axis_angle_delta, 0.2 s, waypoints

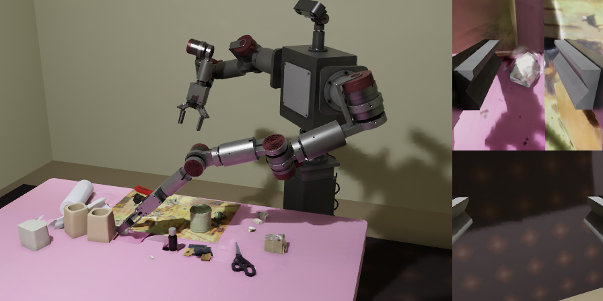R 312 -465 144, 30 1 -95, 65 -74 20, 82. L 718 134 25, 59 -43 -69, -57 -82 3, 42. Camera 946 1736 869, -33 -88 -34, -94 35 0

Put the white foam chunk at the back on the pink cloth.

right position: 0.0 0.0 0.0
left position: 0.0 0.1 -0.2; rotation: 0.65 -0.11 0.75 0.1; gripper: 3.7
